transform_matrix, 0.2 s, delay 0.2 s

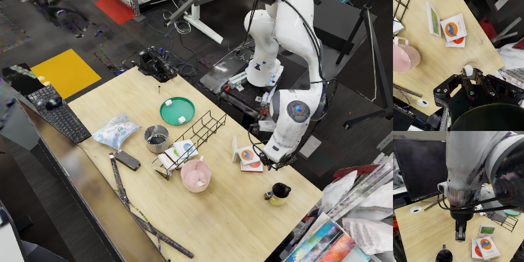R 492 359 176, 0 1 -100, -64 77 1, 24. Camera 1074 466 1150, -44 -37 -82, -65 76 0
matrix: -0.770 -0.638 0.004 0.492 -0.638 0.770 0.010 0.359 -0.009 0.005 -1.000 0.176; gripper: 0.024

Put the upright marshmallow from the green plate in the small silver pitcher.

matrix: -0.770 -0.638 -0.008 0.504 -0.638 0.770 0.000 0.411 0.006 0.005 -1.000 0.151
